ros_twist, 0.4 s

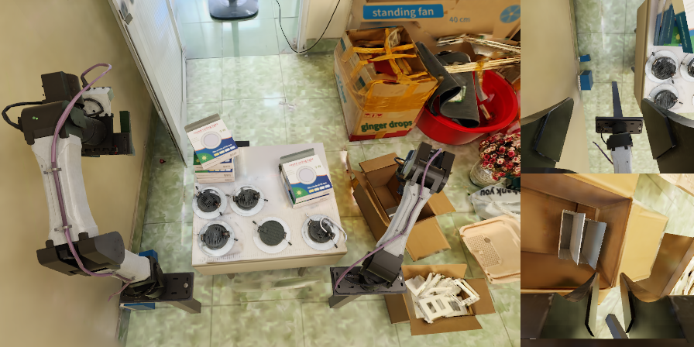R 341 -615 -220, -3 -59 -81, -81 -46 37, 26. L 280 359 305, 49 0 -87, 0 -100 0, 87. Camera -165 -12 962, 49 1 -87, -3 -100 -2

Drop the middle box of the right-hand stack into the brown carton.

right_twist: {linear: {x: -0.014, y: 0.182, z: 0.212}, angular: {x: 0.14, y: -0.02, z: 1.12}}
right_gripper: {position: 0.027}
left_twist: {linear: {x: 0.000, y: 0.000, z: 0.000}, angular: {x: 0.00, y: 0.00, z: 0.00}}
left_gripper: {position: 0.087}
